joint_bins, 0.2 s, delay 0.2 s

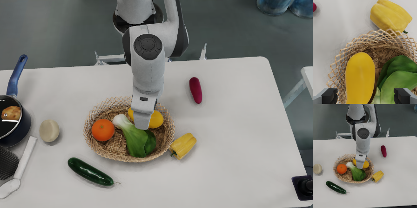R joints 5 21 0 -130 -4 156 -22, 554 43 119, 10 -3 -99, 96 -25 10, 69. Camera 932 50 874, -46 2 -89, 5 100 0

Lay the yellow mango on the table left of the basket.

129 135 127 128 127 134 129 233
